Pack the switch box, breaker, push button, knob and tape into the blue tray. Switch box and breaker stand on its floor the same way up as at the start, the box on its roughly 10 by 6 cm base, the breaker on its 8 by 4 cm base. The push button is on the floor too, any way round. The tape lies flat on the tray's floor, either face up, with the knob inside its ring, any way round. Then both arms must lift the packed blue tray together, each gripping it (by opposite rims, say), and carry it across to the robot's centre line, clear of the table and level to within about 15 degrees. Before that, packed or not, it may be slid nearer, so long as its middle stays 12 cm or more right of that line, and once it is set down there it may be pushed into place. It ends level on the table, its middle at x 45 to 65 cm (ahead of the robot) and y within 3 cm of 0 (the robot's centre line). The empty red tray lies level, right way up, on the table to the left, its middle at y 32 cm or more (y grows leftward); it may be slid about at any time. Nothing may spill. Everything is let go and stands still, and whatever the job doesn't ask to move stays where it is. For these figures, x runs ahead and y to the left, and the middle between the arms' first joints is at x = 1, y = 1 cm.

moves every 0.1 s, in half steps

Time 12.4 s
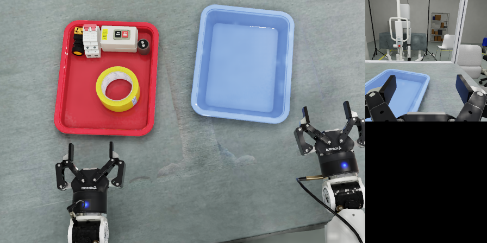C575 R582744327487500599599496513088e585742207 L453756308496503600400502495088e456742189

R485508501496492491460 L503508507489512514460
R471516503489484482460 L508518514478524530460
R456526504485476473470 L504518519474532540466
R446528504482470466489e557490523 L506522522471536543486
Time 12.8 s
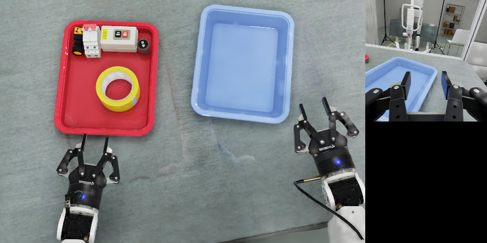C575 R574749327474512596595483527049e590741209 L456761311512521597403482516045e447739193

R442532505480468464500e555488531 L502526523471536545495
R444532506480468464500 L501530525471536545500
R444536506480468464500 L500524520471534545500
R444538506482468464500 L499516516471534543500
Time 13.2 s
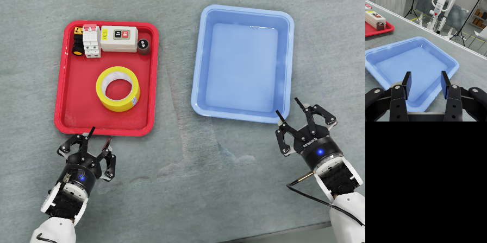C575 R562758328459536584578466552048e598739218 L457769313525549584421460547042e436733204

R450536507482468464500 L497516516471536543500
R454536505480468464500 L495516517471536545500
R458534506482468464500 L497514518471534543500
R456534506482468464500e525470580 L499514518471534543500e477444587
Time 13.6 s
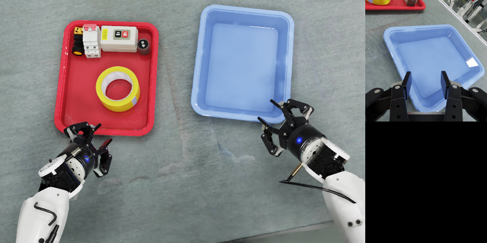C575 R552767327453559566552458574048e601736230 L457775314525575562452454575042e430725219

R458538508480470464500e520464587 L501516518471536543500e484438593
R461540511483468462500 L492514519471536545500
R460536509484470466500 L498514520471534543500
R460534507483472470500 L500514520473536544500
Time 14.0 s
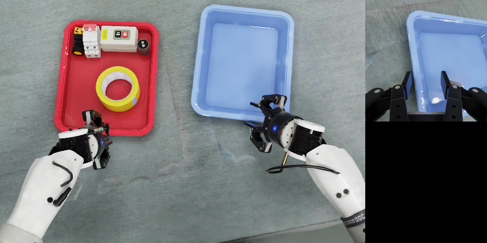C575 R545777327459579546523460589048e600730246 L457781315512593536488465593042e430711238

R464524505488478477500e487466567 L496506522481530537500
R474514507493486484500e497464557 L496498522487522528500
R498508508498494489500 L500498512493510513500
R501500506 L500494510
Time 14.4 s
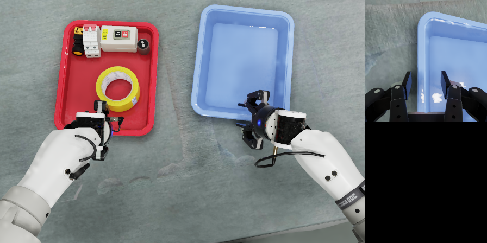C575 R540780328463585538511463592048e598726255 L456782318501596527505473596042e435699251

hold
hold
hold
R499518504 L502518502
R494534509 L501536504
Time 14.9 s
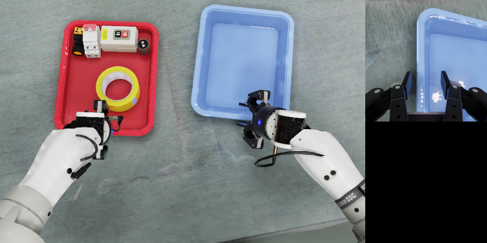C575 R541782329463585539511463592048e598725256 L456784319501596528504472596042e437700252

R489536506 L502542502
R489530506e495484524 L502536500e532500516
R491528504e499480526 L502532500e531498518
R500524510 L497526507
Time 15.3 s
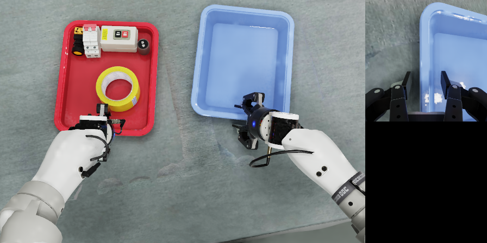C575 R539789330463585538511463592048e596723259 L456791319501596527504473596042e442701254

R497514506 L501516504
R494504499 L502508498
R496500499
hold
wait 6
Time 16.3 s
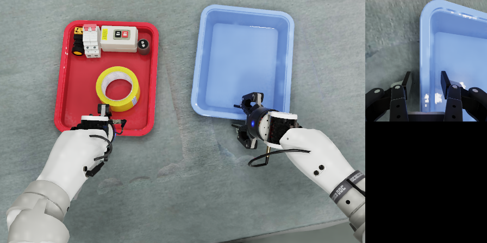C575 R539790330463585538511463592047e595723259 L457793319501596527505473596042e445702254

R500500500498500500460 L500500500498500500460
R500500500498500500460 L500500500498500500460
R500498500500498500466 L500498500500500502472
R500500500500500500481 L500498500500500500483
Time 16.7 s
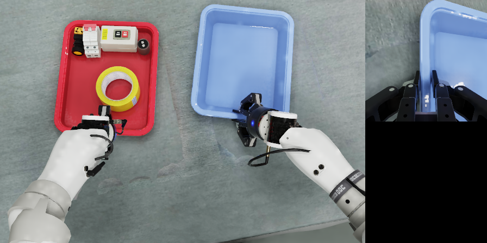C575 R539790331463585538511463592020e595723260 L457793319501596527505473596017e445702254

R500500498500500500481 L500498500500500500483
R500500498500500500481 L500498502500500500483
R497498495500506500490 L503496494
R496496491500510500490 L504492489500502500490
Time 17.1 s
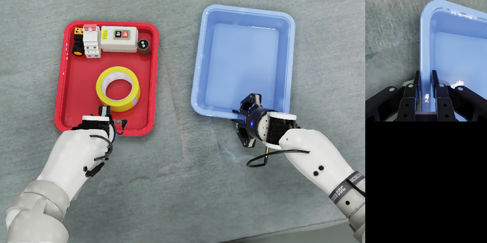C575 R538790330464585539513463592020e595724259 L457792318500596527505473596017e444702254

R489498484500520500490 L508494479500504498490
R485500481500526500490 L513496472500506500490
R480502476498530502490e486520479 L517498465498506500490e472480495
R480502476498536502490e480522478 L520502459498506498490e474478497
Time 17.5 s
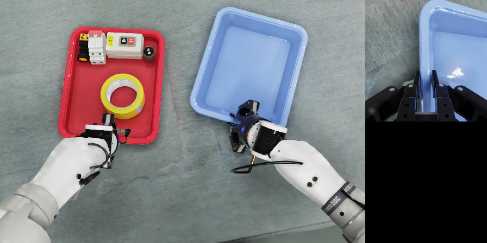C575 R536789327474585546532463587020e592728254 L460792313502596527508473596017e438700252

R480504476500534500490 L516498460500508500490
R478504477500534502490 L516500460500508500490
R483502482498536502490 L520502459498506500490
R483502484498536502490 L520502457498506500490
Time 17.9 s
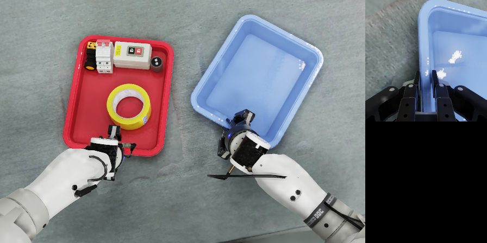C575 R533789324487585551554463575020e585732250 L463791305503596527513473595017e433698250

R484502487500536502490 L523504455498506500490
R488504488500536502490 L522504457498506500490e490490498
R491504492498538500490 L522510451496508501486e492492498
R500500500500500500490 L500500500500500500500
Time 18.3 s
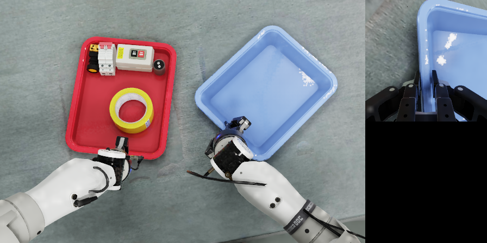C575 R531789322498585553569463562020e577734247 L468790300505596527516472595000e431696249

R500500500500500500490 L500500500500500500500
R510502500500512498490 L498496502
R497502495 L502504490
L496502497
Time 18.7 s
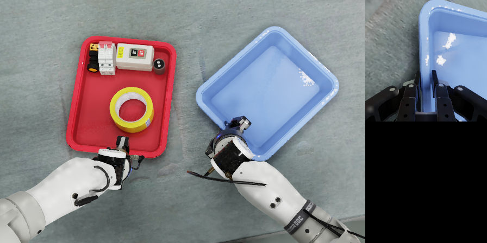C575 R531789322500584554570462560020e577734247 L468790300505596528516472595000e431696250

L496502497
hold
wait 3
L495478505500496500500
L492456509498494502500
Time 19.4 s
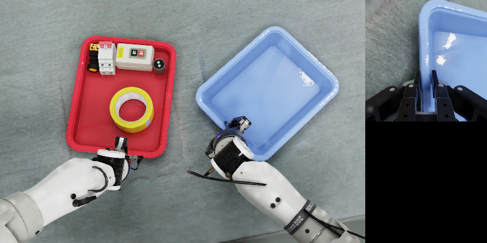C575 R531789322500584554570462560020e577734247 L467788300503596527514473595000e430695250

L483462525498494500500
L475480536500494500500
L481492525
L500496510
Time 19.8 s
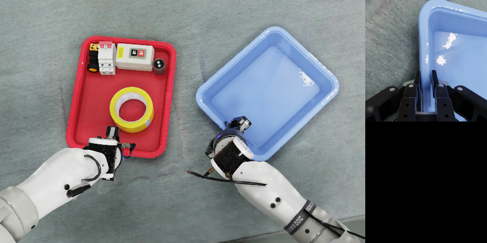C575 R531789322500585553570462560020e577734247 L463784304502596527511473596000e430692251

L506498501
L504498501
L504498501
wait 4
L500500500500500500540
L500500500500500500540
L500500500500500500531
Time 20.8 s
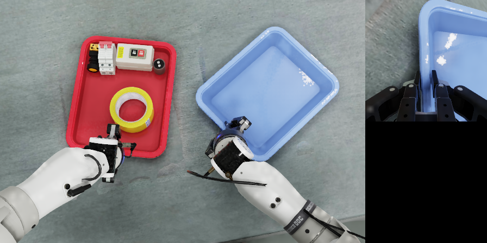C575 R531789322500585553570462560020e577734247 L463784305502596527511473596034e430692251

L500500500500500500512
hold
hold
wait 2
L502514502
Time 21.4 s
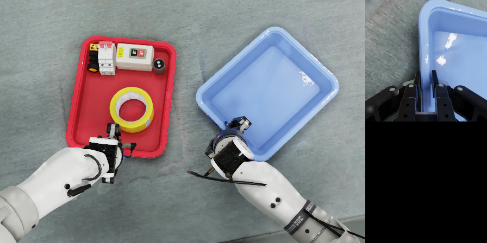C575 R531789322500585553570462560020e577734247 L464784305502596527511473596041e430693251

L503528505
L499534504
L500532502
L498530502
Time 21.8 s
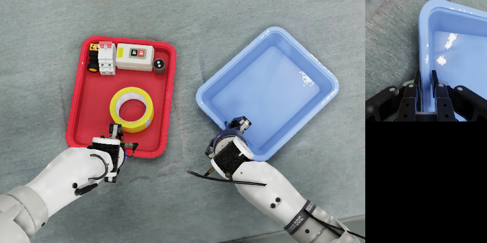C575 R531789322500585553570462560020e577734247 L464790306503596527511473596041e434696252

L500530502
L498518500e513500509
L498508498e505494507
L497498504
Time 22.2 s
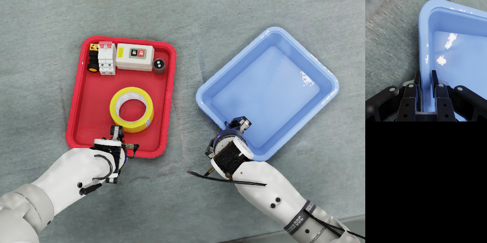C575 R531789322500585553570462560020e577734247 L464793306502596526511473596041e436696253

hold
hold
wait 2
L498500502500500500460
L498500502500500500460
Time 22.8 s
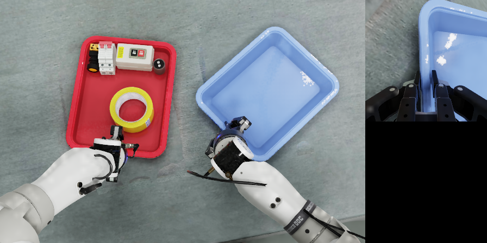C575 R531789322500585553570462560020e577734247 L464793306502596527511473596022e436696253

L498500500500500500472
L500500500500500500483
L500500500500500500483
L500500500500500500483
L503498496
L503494494
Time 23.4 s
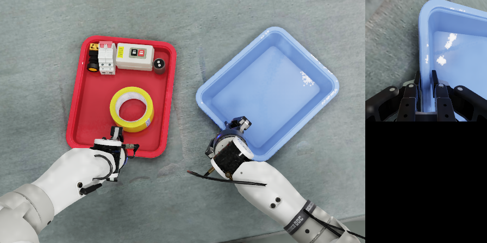C575 R531789322500585553571462560020e577734247 L464793306502596527511473596017e435696253

L506492489
L509494485
L511496486
L511498486
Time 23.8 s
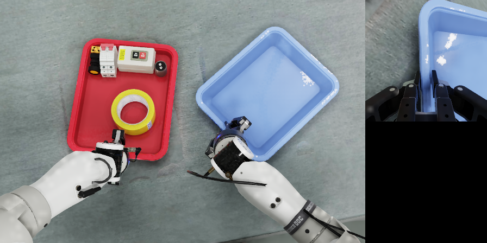C575 R531789322500585553571462560020e577734247 L465792304502596527511473596017e434696252

L509500487
L509502487
L509502485
L509502485
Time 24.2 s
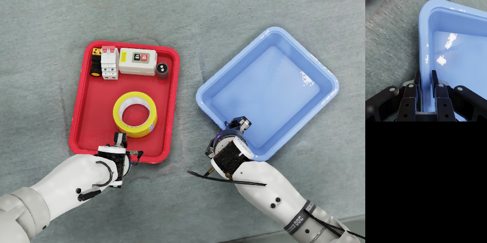C575 R531789322500585553571462560020e577734247 L466791302502596527511473595017e433696252

L506502489e499492504
L505502493e501492504
L503500496
L503500496
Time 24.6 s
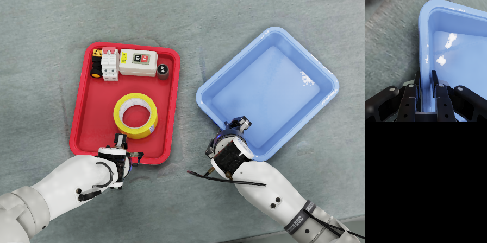C575 R531789322500585553571462560020e577734247 L467792301502596527511473596017e433695252

L503500496
L503500496
L503500496
L503500496
L503502496
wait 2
R498500500500506500490 L506502491500502500490
R498502500500512500490 L511502484500504500490
R498502500500522500490 L517500473500506500490
R498500502500530500490 L521500465500508500490
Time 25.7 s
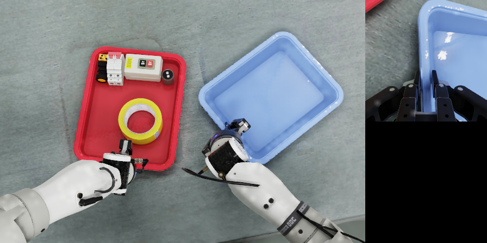C575 R531790322507585553577462551020e573734247 L470792296503596526515474595017e433695251

R496498501500534500490 L529500457500510500490
R497496504500538500490e460486519 L531500453502510500490
R501496504500538500490e463480525 L532500451500508498490
R505496507500536498490 L532500451500506500490
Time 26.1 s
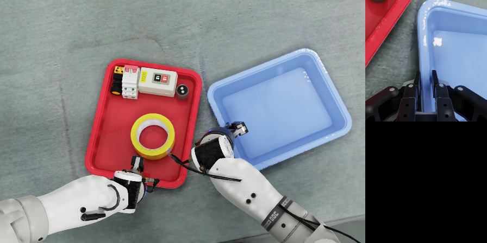C575 R532790322521585549589462527020e564732250 L477791286505596526521474594017e431696250

R507498507500534498490 L526502458
R507498507500530500490 L526502462
R507498505500520500490 L520502471
R506498503500514500490 L514500480e498514491
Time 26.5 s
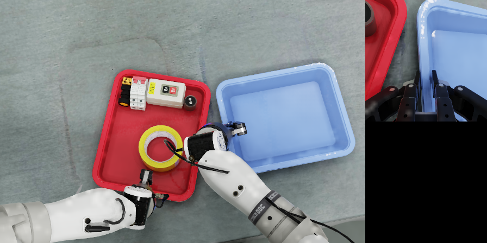C575 R533790323530585544592462510020e558729252 L482792279505596526522474594018e431698249

R504498503500508500490e502492513 L505500493e496510491
R502498502e506494511
R505496505
R506498503
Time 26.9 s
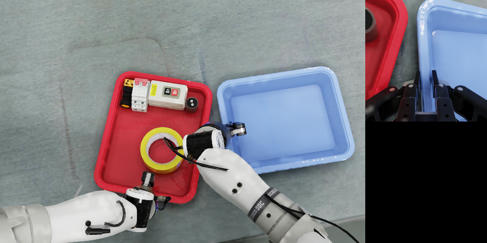C575 R533790323531585543592462508020e558728254 L483792278505596526522474594017e431699248

R505498505
R505498505
R504498503
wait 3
R500498502502500500527
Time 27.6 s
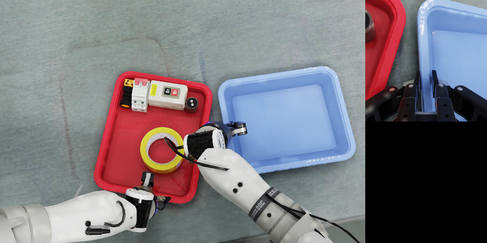C575 R534790323531585543592462508022e558728254 L483792278505596526522474594017e431699248

R500498502502500500527
R500500500500500500522
R500500500500500500506
hold
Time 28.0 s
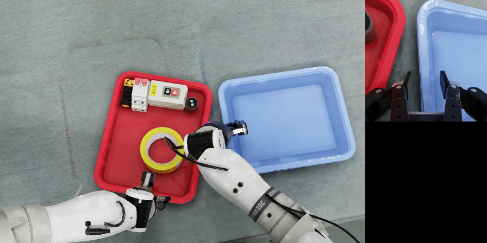C575 R534789323531585543592462508045e559728254 L482792279505596526522474594017e431699248

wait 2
R495472493
R490444486
R480432486500496502500
R474432485499494504500
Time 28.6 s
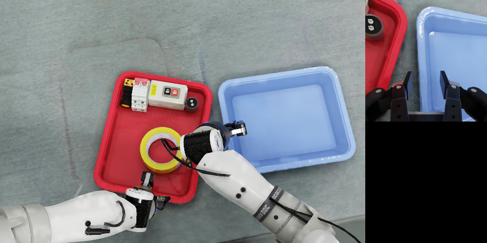C575 R531779320530585542592463509045e562728255 L482792279505596526522474594017e431699248

R469446490492478519500
R467466494485462534500
R475478493483460537500
R471482492483458535500
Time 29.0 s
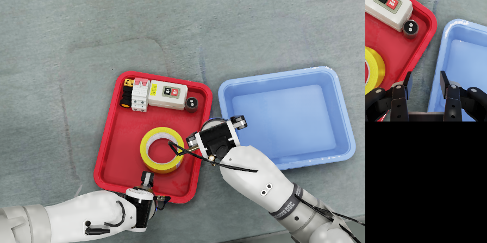C575 R522772317498593536592488538045e571729255 L482792279505596526522474594017e431699248

R478486496488468528500
R486490499490478520500e535488519
R494496499494490509500e525488519
R504496509
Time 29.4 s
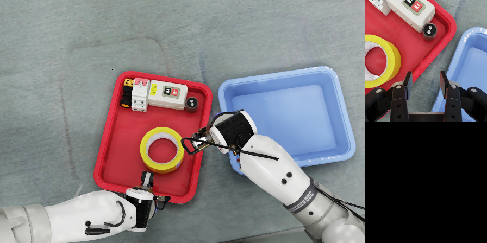C575 R520770317482594529586501551045e576728257 L482792279505596526522473594017e431699248

R500498502
hold
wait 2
R468510496500500500507
R439520490500500500507
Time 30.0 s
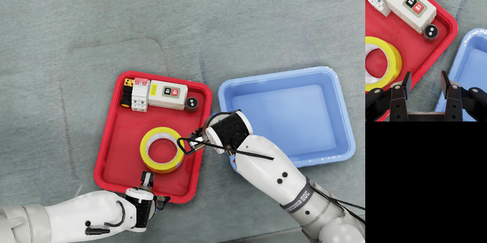C575 R516771317483594529587500550049e573728257 L482792279505596526522473594017e431699248

R414528482500498502505
R412532483
R434540485e454488505
R455544489e472488507
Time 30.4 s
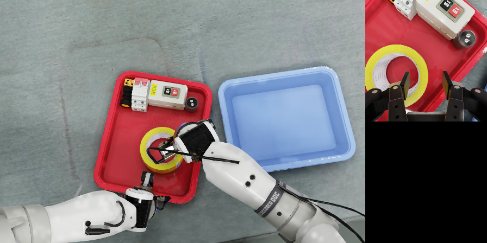C575 R501779314481594529586501550052e562727257 L482792279505596526522473594017e431699248

R484544499
R491542496
R497540495
R497536493
